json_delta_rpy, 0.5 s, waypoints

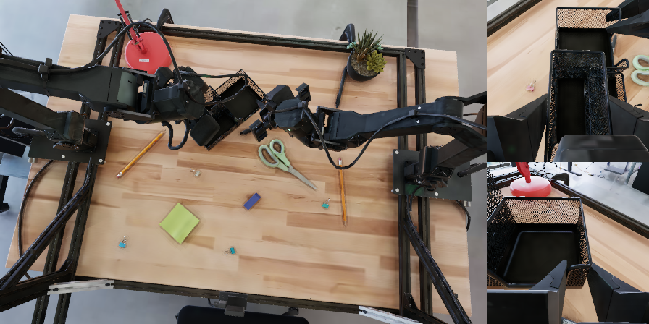R 137 -20 98, 60 61 -52, 72 -70 1, 19. L 85 127 152, 42 -39 -82, -69 -72 0, 49. Camera -166 6 782, 20 1 -98, 10 -99 1

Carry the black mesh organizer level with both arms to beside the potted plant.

{"right": {"position": {"x": 62.1, "y": -130.0, "z": 0.6}, "rotation": {"roll": -0.1, "pitch": -0.1, "yaw": -30.9}, "grip": 0.00}, "left": {"position": {"x": 143.4, "y": -127.8, "z": 2.6}, "rotation": {"roll": 0.3, "pitch": -0.1, "yaw": -30.8}, "grip": 0.07}}
